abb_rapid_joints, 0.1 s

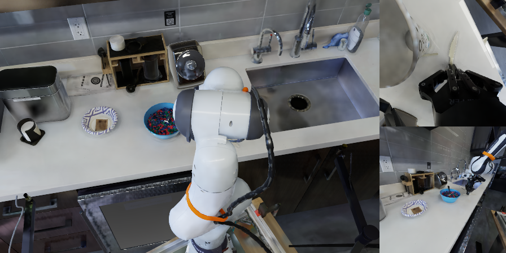R joints 3 0 -37 -149 1 151 -71, 361 -248 13, 0 0 -100, -57 82 0, 10. Camera -343 236 1197, 54 -27 -80, -45 -90 0
MoveAbsJ [2.9,0.4,-37.3,-149.3,0.9,151.4,-70.6], vmax, fine, tool0;
g_MoveTo 9.7;

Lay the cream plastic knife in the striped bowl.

MoveAbsJ [2.3,-9.0,-37.7,-148.8,-9.1,142.6,-62.6], vmax, fine, tool0;
g_MoveTo 0.0;
